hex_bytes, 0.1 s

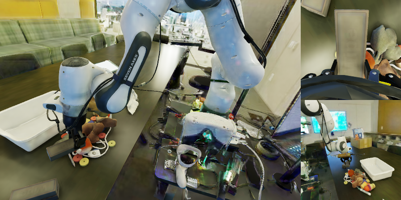R -241 491 412, -14 99 0, -70 -10 71, 48. Camera 622, 7 52 85, 99 -14 0

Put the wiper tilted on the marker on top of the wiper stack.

8A879F8088227E2870E80
